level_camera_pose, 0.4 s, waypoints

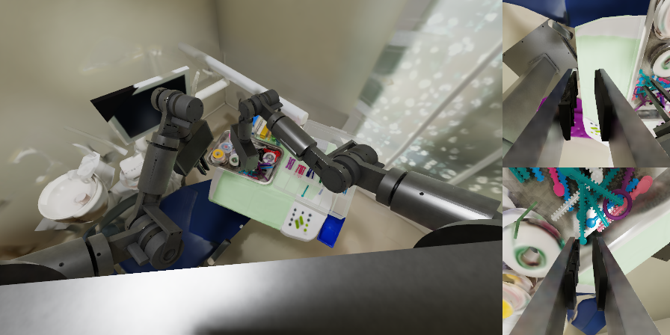R -46 760 483, -10 99 -4, 40 0 -92, 10. L -171 657 401, 16 98 -7, 43 0 90, 13. Base. Head -5 58. Camera 816, -1 85 53, 100 1 0
R489690371490599496540500408010 L457664350516598493543500590013 B500500500 E500500

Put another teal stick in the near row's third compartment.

R488690371489599495540500408010 B500500501 E501499
